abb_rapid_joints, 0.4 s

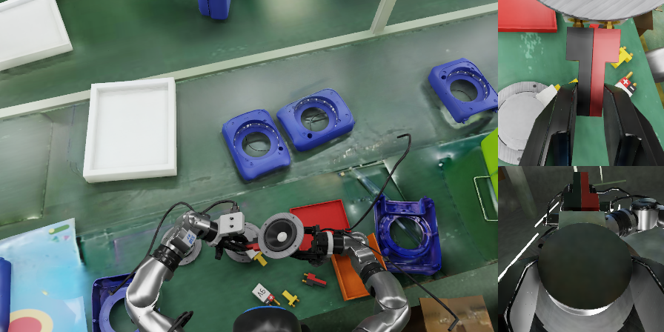R joints -53 -56 69 28 -90 24 -75, 282 -77 188, 9 99 6, -97 7 21, 52. L joints -90 58 -78 15 -60 24 -64, 286 33 172, -19 -75 -64, -97 6 22, 16. Camera 47 34 1167, 42 -2 -91, -6 -100 0
T_ROB_R: MoveAbsJ [-53.1,-56.0,69.5,28.3,-90.5,23.8,-75.2], vmax, fine, tool0;
T_ROB_R: g_MoveTo 51.8;
T_ROB_L: MoveAbsJ [-89.7,58.1,-78.4,14.8,-60.0,24.0,-64.0], vmax, fine, tool0;
T_ROB_L: g_MoveTo 15.6;

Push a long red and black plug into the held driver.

T_ROB_R: MoveAbsJ [-53.0,-55.1,69.8,28.6,-90.6,23.8,-75.8], vmax, fine, tool0;
T_ROB_R: g_MoveTo 10.6;
T_ROB_L: MoveAbsJ [-90.6,56.7,-77.5,14.5,-61.0,24.6,-63.4], vmax, fine, tool0;
T_ROB_L: g_MoveTo 0.0;
